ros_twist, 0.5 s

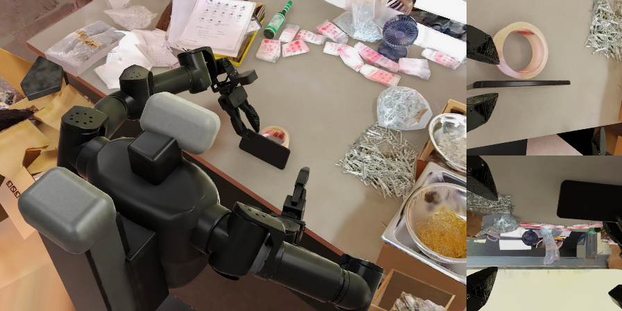R 474 -148 138, 96 25 -9, 8 4 100, 91. L 576 111 69, -9 -65 -76, -99 0 12, 41. Camera -513 -576 1517, 52 37 -77, 58 -82 0

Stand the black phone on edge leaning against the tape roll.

right_twist: {linear: {x: 0.000, y: 0.000, z: 0.000}, angular: {x: 0.00, y: 0.00, z: 0.00}}
right_gripper: {position: 0.092}
left_twist: {linear: {x: -0.049, y: 0.073, z: 0.104}, angular: {x: 0.00, y: 0.00, z: 0.00}}
left_gripper: {position: 0.046}
